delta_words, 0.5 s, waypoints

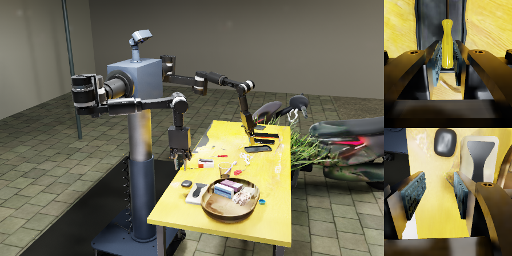R -51 722 1442, 3 99 12, 97 0 -26, 34. L 371 802 1938, 25 97 6, 21 0 -98, 13. Camera 863, 0 34 94, 100 0 0

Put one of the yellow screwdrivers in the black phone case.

R right 0 tipaway 0 open 1 L left 3 down 14 near 3 tipaway 0 close 13
